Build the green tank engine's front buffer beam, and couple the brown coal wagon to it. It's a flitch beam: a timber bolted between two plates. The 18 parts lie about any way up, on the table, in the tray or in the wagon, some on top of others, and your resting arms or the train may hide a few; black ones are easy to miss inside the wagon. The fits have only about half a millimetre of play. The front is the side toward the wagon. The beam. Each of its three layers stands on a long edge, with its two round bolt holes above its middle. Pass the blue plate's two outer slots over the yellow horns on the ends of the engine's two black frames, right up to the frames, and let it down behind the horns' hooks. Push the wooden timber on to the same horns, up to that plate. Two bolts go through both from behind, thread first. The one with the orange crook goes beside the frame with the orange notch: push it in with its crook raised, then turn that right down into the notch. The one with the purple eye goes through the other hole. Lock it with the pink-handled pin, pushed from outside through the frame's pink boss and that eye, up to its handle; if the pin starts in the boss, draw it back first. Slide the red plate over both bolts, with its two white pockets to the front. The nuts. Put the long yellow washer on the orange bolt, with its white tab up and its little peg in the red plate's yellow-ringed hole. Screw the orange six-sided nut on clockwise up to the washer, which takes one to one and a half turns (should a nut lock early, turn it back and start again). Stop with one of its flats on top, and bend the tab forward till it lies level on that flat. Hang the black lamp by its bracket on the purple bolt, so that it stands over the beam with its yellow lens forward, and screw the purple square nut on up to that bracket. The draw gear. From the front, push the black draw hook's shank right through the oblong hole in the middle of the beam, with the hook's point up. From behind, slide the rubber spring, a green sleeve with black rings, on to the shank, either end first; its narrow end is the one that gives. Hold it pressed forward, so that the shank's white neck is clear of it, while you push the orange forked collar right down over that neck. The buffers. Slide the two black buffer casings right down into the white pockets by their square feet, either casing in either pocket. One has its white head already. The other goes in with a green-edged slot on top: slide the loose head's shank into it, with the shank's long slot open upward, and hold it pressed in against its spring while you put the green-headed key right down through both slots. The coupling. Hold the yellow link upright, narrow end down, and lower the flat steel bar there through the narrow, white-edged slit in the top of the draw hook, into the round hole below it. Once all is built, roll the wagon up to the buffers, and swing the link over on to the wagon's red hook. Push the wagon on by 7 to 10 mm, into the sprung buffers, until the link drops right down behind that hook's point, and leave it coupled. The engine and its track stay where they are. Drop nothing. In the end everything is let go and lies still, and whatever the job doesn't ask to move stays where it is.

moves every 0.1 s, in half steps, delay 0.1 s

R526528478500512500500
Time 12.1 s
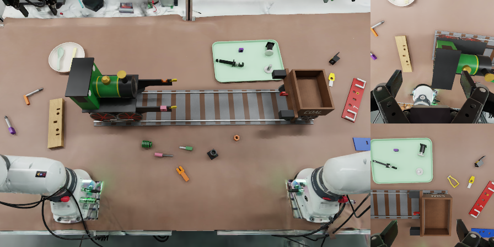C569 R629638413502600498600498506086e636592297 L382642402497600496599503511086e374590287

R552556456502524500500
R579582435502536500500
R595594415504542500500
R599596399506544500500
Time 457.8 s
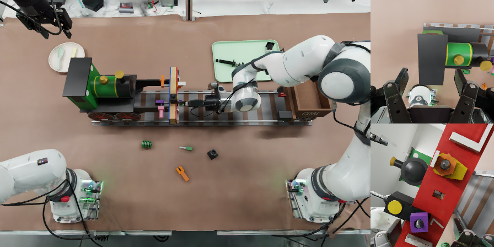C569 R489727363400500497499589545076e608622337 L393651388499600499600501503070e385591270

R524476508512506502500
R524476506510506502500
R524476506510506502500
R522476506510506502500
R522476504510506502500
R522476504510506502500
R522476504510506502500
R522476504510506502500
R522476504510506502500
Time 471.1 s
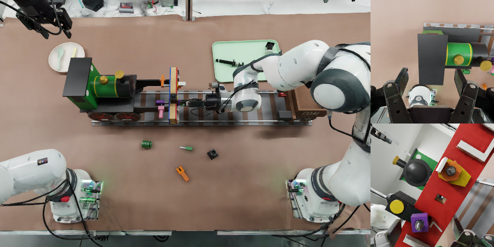C569 R490726364400500499499585552076e602620331 L393651388499600499600501503070e385591270

R506486498
R504490500
R504494500
R504494500
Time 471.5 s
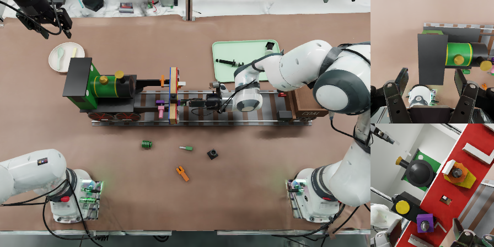C569 R490725363400500499499585553076e602618330 L393651388499600499600501503070e385591270

R504494500
R504494500
R502496500
R502496500
hold
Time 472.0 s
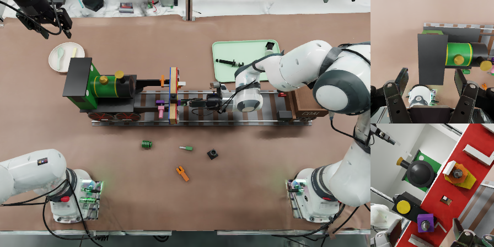C569 R491724363400499499499584554076e602618329 L393651388499600499600501503070e385591270

hold
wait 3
R500498500500500500460
R500500500500500500460
R500500500500500500460
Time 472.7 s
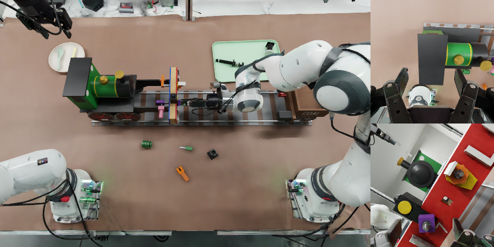C569 R491724363400499499499584554076e602618329 L393651388499600499600501503070e385591270

R500500500500500500460
R500500500500500500460
R500500500500500500465
R500502500500500498476
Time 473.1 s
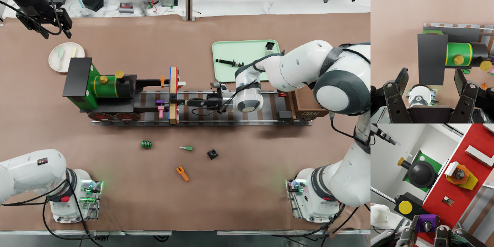C569 R491724363400499499499584554025e602618329 L393651388499600499600501503070e385591270

R498504502500500498477
R498504502500500498477
R498504502500500498477
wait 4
R496502502464500498490
R492500504426498497490
R490500504396498497490
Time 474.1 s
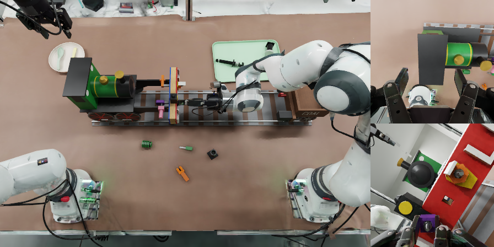C569 R491724363400499499499588548023e602617329 L393651388499600499600501503070e385591270

R490500504382498499490
R488502504376498499490
R488502504374498501490
R488502504372496503490
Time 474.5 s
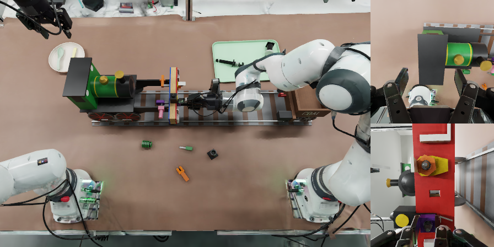C569 R491723363400500500500600494023e603617329 L393651388499600499600501503070e385591270

R488502504372496503490
R488502504370496505490
R500500500500500500490
R500500500500500500490
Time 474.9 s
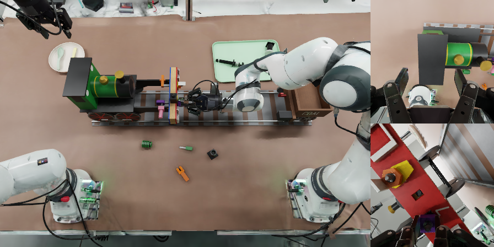C569 R491723363400502501501580440023e605617331 L393651388499600499600501503070e385591270

R500500500516500500490
R500500500512500500490
R500500500506500500490
Re496500498
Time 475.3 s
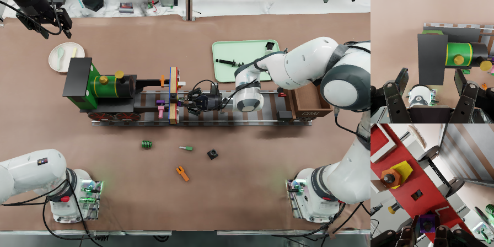C569 R491724363400502501501581442023e606617331 L393651388499600499600501503070e385591270

Re496500498
hold
hold
hold
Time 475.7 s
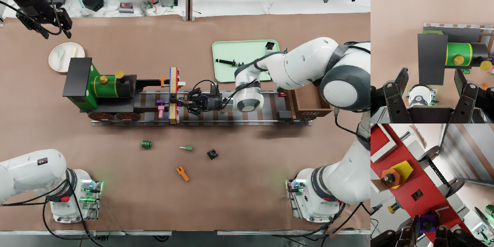C569 R491724363400502501501582443023e605617331 L393651388499600499600501503070e385591270

hold
hold
R500500500502500502526
R500500500500500502526
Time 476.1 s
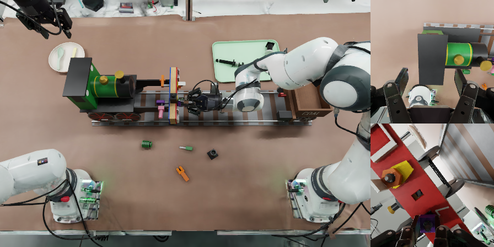C569 R491724363400502501501582443023e605617330 L393651388499600499600501503070e385591270

R500500500500500502526
R500500500500500502520
R500498500498500502508
hold
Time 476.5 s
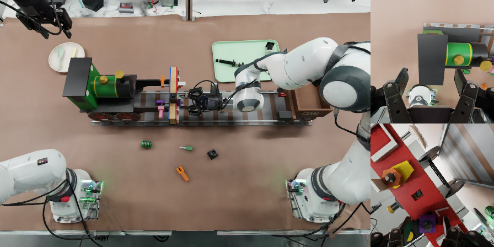C569 R491724363400502501501583444049e605617330 L393651388499600499600501503070e385591270

hold
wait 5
R522498500
R544500500
R572496509504500496500
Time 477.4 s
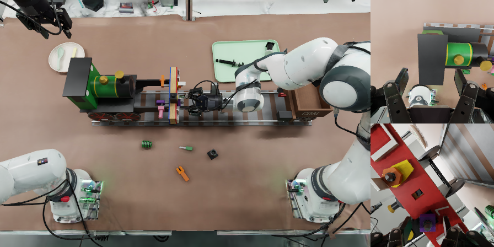C569 R491724363400502501501583444049e605617330 L393651388499600499600501503070e385591270

R594490515512498490500
R600476533532494476489
R598462547550490464489
R595456559562486455489
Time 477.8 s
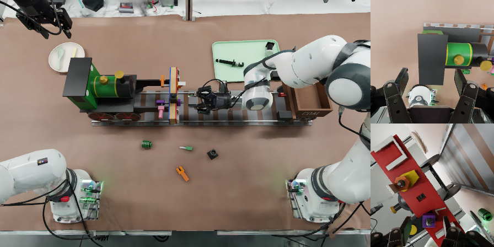C569 R502725367400507502505586449045e609613329 L393651388499600499600501503070e385591270

R593454565566484451500
R595458569568480449500
R599470571568478449500
R603482575566472449500
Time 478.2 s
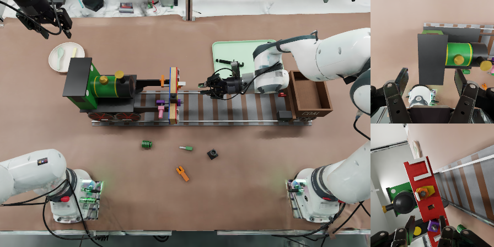C569 R515719378404529501528593478038e616604319 L393651388499600499600501503070e385591270

R603490581564470449500
R601496591562466451500
R599498601562462451500
R599502607558458451500
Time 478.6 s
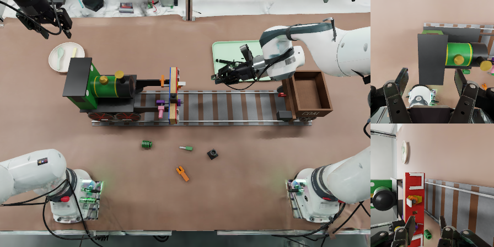C569 R531717389415552500552585511038e620599313 L393651388499600499600501503070e385591270

R599506613558456451500
R599512615554454450500
R599518617552452450500
R597530619548448452500
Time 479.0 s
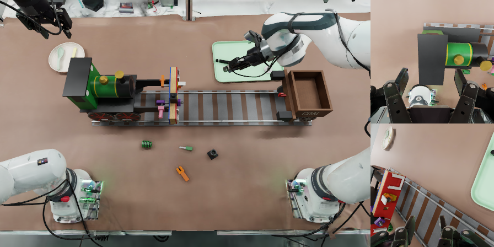C569 R547717402430571500564563544038e622599313 L393651388499600499600501503070e385591270

R595540621546444452500
R593554623540442450500
R591564625538440450500
R587572623534436450500
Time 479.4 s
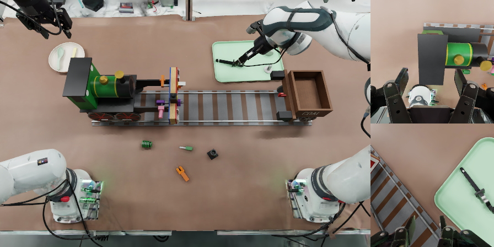C569 R561720413446584500562539568038e622600316 L393651388499600499600501503070e385591270

R581578619530434450500
R571586611524436452500
R561594601520440454500
R535594578514456468500
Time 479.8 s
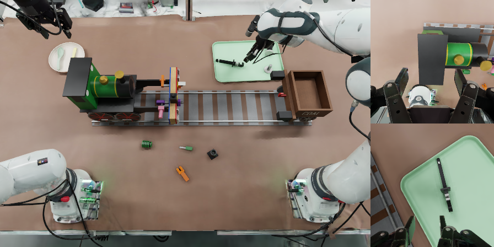C569 R574729426468595501545515588038e619606325 L393651388499600499600501503070e385591270

R513592560508470478500
R504566546506482488500
R504538540508488490500
R506516536508490492500
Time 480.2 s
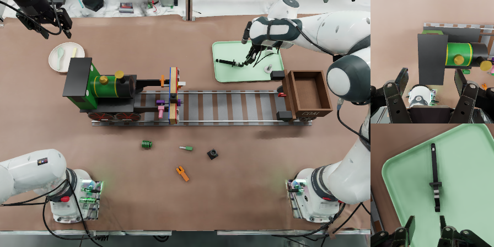C569 R577742432479598499532508594038e614615333 L393651388499600499600501503070e385591270

R506504534508490494500
R508500530506492494500
R508502528506492494500
R510504526506492494500
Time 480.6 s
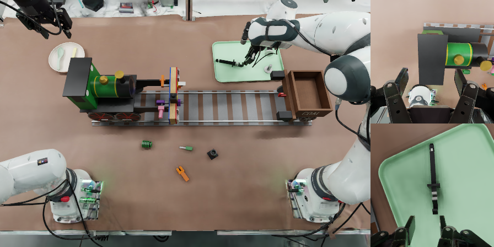C569 R577743433479598499531507595038e614616334 L393651388499600499600501503070e385591270

R508504526506492494500
R508504526506492494500
R508504526506492494500
R508506526506492494500
R508506526506492494500
R508506524504494494500
R508508522504494494500
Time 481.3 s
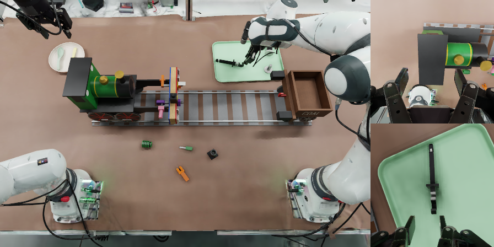C569 R577743433479598500530507595038e614616334 L393651388499600499600501503070e385591270

R506508520504496494500
R506510518504496496500
R504510518504496496500
R506510518504496496500
R506510518504496496500
R506510518504496496500
R506510518504496496500
R506510518504496496500
R504508518502496496500
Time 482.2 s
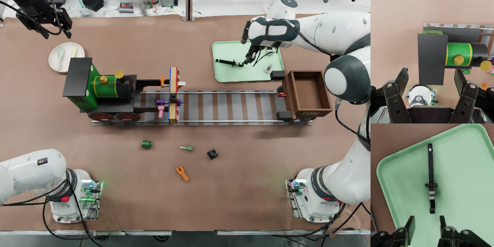C569 R578743434480598500529506595038e614616334 L393651388499600499600501503070e385591270

R502506514
R500504510
R498500504
hold
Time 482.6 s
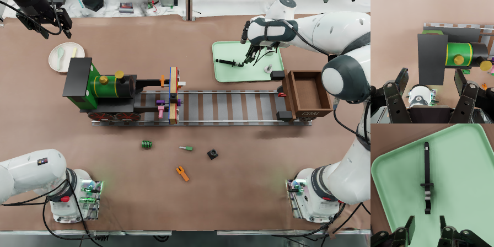C569 R578744436481598501528504596038e613617335 L393651388499600499600501503070e385591270

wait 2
R496520500
R492544500
R490562502
R486574506498500500500
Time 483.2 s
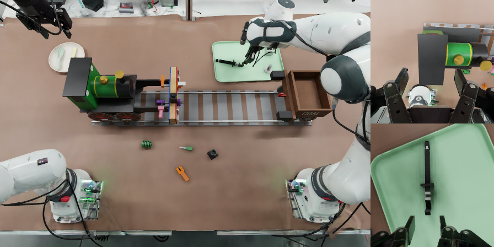C569 R578746436482598501528504596038e612619336 L393651388499600499600501503070e385591270

R482570508
R480560508
R480536508
R482516506
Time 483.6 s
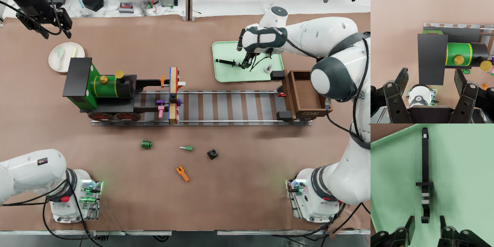C569 R577757436484599499527505596038e610624340 L393651388499600499600501503070e385591270

R484502504500502506500
R486494502500502506500
R488494500
R492498498
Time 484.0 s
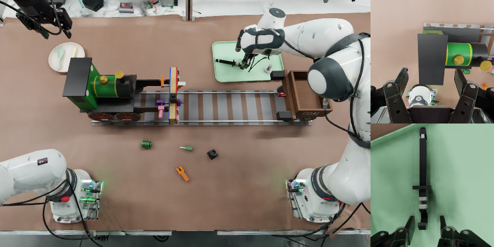C569 R576758437484599500527504596038e609626341 L393651388499600499600501503070e385591270

R492498496
R492500496
R492500496
R492500496
R492500496
R492500496
R494500496
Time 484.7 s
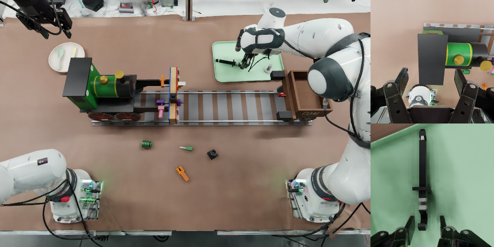C569 R576758437484599500527504596038e609626341 L393651388499600499600501503070e385591270

R498500496
hold
hold
hold
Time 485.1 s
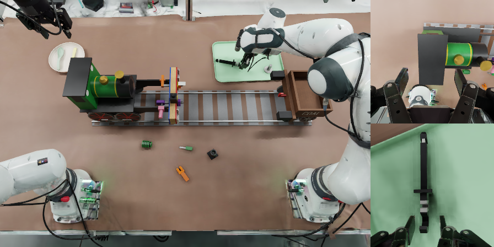C569 R575758437482598500528505596038e609626341 L393651388499600499600501503070e385591270

hold
hold
hold
hold
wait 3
